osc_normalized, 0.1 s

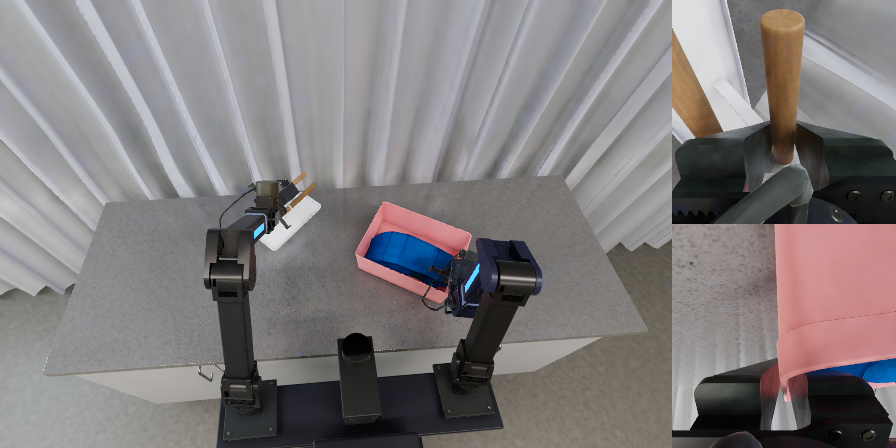R 314 -347 81, 66 -32 -68, 54 83 13, 3. L 572 210 175, 75 6 -66, 53 54 65, 16. Camera -148 50 1085, 56 -4 -83, -9 -100 -2

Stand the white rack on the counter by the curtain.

[0.000, 0.000, 0.000, 0.000, 0.000, 0.000, 1.00, 0.032, -0.063, -0.005, 0.006, 0.001, -0.072, 1.00]
